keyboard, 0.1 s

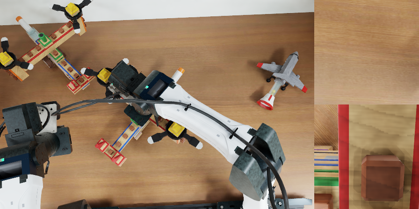R -48 727 273, -13 97 22, 62 -9 78, 31. L -264 684 176, -6 91 41, 99 0 15, 29. Camera 893, -1 93 36, 100 1 0

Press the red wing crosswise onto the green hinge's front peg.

R> a1 r1 w1 x31
